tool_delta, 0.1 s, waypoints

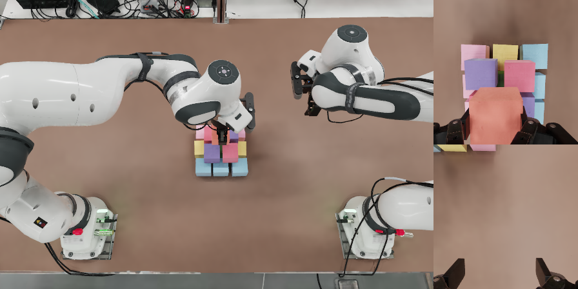R 329 841 478, 0 100 0, -1 0 100, 86. L 14 830 354, 0 100 1, 1 1 -100, 57. Camera 1035, 0 94 35, 100 0 0

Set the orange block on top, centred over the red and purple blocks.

R500500499500500500500 L504500499499500500460
